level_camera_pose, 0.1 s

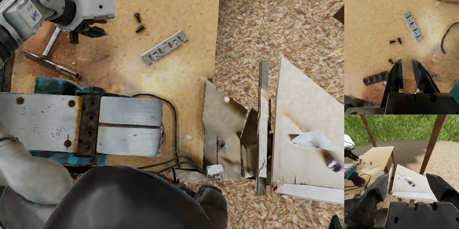R 281 530 -76, 4 26 96, 100 4 -5, 80. L -139 670 288, 46 88 11, 11 6 -99, 22. Camera 761, 0 99 16, 100 0 0
R570632231504526596600504495080 L465667322546588511511506401022

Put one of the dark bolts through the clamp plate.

L463673332546585527547503412021
